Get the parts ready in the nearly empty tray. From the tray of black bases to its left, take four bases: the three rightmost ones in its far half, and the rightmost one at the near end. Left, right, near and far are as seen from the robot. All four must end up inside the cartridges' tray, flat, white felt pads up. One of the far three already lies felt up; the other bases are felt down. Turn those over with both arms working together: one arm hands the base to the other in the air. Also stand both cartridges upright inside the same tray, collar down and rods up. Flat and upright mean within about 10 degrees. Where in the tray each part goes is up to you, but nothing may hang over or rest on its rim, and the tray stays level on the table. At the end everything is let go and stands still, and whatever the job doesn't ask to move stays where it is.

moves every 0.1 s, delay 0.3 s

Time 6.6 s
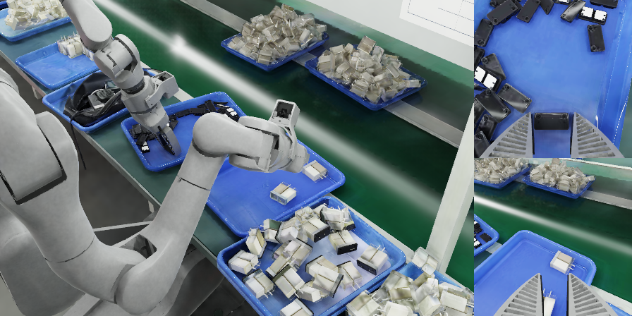C539 R532685488529566569592500462032e449671398 L453718537524594522569499428050e390569542

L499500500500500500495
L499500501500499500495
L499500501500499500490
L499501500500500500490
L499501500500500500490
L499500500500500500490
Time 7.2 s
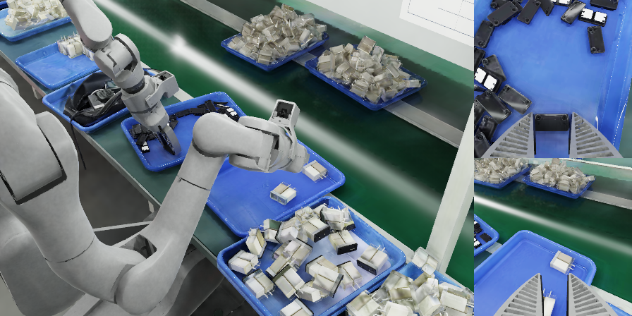C539 R532685488529566569592500462032e449671398 L453718537525594522570499428043e390568542

L499500500500500500495
R499498501501499500500 L500499500500500500495
R497495501503498501500 L500499500500500500495
R494492501505497501500 L500496500500500500505
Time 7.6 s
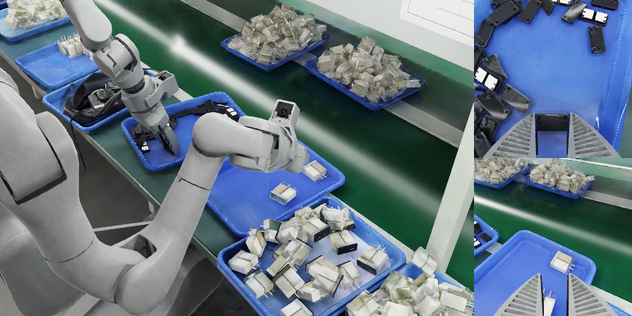C539 R532685488529566569592500462032e449671398 L453718538525594522570499428040e390568542

R492490500506496501500 L500494500
R488487501509495501500e494503486 L500489500e500488496
R488485501510495501500e493503485 L499485499e498485495
R491487497508496501500 L503474498
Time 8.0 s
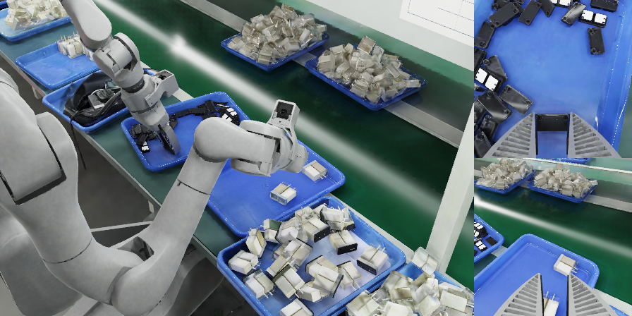C539 R530683488526563573593503465032e447671397 L453717538525594522570498428040e390567542

R490487499509495501500 L503466498498501499500
R490490501507496501500 L504470499
R489490501507496501500e496502488 L508471494493500495500
R488485501510494501500e498502485 L510469487487500492500
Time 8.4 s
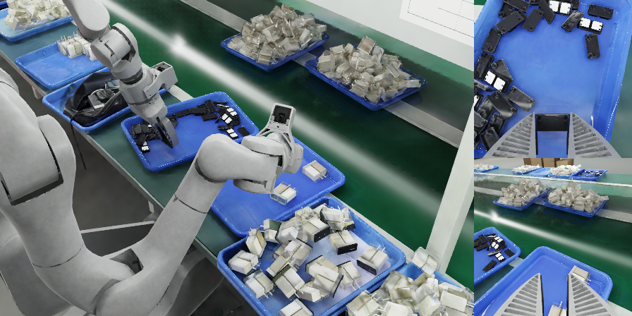C539 R526677488519553583596509472032e445672393 L453710537524595522570498428040e387562541

R496491496506497500500 L508476492490500493500e459500508
R494491498506497501500 L510476493490500492500e459506508
R489485501510495502500 L511474487486500490500
R486483501511494502500e496501488 L513470487484500489500
